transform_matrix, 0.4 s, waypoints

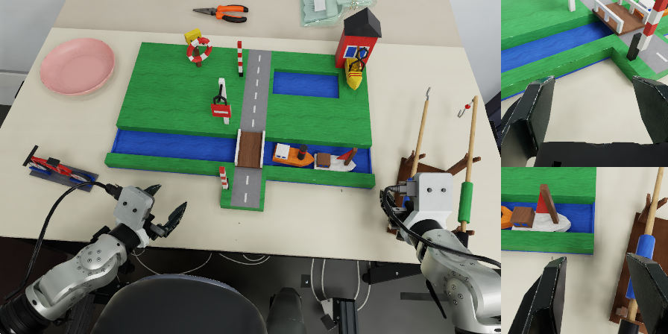R 300 -282 119, 81 8 -58, 9 -100 -1, 44. L 263 135 90, 82 -42 -39, -46 -89 0, 59. Camera 79 -37 660, 42 4 -91, 9 -100 0
right matrix: 0.575 0.092 0.813 0.300 0.046 -0.996 0.081 -0.282 0.817 -0.009 -0.577 0.119; gripper: 0.044
left matrix: 0.344 -0.456 0.821 0.263 -0.176 -0.890 -0.421 0.135 0.922 0.000 -0.386 0.090; gripper: 0.059

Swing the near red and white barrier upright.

done
